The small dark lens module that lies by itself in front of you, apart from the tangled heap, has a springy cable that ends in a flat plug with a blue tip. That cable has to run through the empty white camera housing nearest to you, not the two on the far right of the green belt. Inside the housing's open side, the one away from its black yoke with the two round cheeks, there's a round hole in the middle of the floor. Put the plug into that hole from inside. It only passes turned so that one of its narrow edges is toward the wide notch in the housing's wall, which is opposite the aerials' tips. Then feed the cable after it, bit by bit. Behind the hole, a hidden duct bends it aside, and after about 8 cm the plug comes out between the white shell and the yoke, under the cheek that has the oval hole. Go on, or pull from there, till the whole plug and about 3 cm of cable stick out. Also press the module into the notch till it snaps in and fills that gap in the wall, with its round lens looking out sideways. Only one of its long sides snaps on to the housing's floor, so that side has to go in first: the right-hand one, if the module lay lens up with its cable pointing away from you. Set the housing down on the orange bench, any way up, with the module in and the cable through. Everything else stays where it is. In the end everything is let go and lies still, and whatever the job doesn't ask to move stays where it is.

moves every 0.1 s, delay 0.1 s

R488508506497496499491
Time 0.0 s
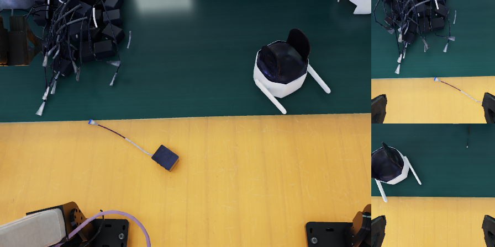C566 R581599322501588547600501496090 L421591330500584554600500499089

R477515511495493499491
R469522515493491499495
R469526516491492499490
R470526517491492498490
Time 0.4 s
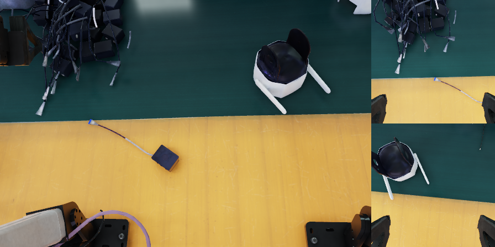C566 R572603325496591541600501508077 L421591330500584554600500499089

R471524516492493497495
R470524516492492497491
R470524515492492497491
R471523515492493498495
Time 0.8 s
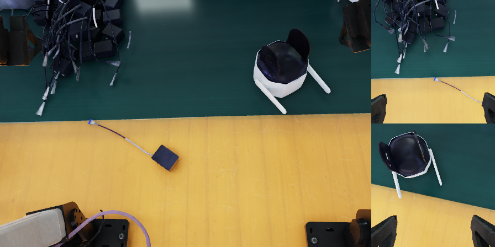C566 R561611330494595532598499520064 L421591330500584554600500499089

R470522516492492498490
R469519518493492498490
R469516518494492498495
R469517518494492497491
